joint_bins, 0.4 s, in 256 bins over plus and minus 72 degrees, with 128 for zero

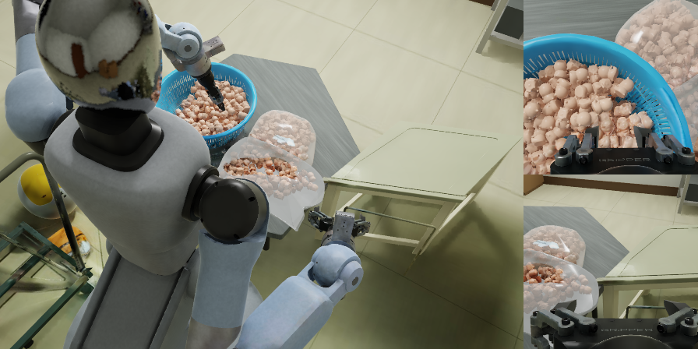R joints -113 77 72 135 18 -31 -38, 296 -339 213, 79 20 -59, 25 -97 1, 103. L joints -43 -49 97 -96 -113 41 -16, 523 145 155, 23 -18 -96, -62 -78 -1, 43. Camera -345 -422 1263, 51 24 -82, 45 -89 1

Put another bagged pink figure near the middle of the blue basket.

128 128 128 128 128 128 128 255 121 111 137 130 163 123 168 77
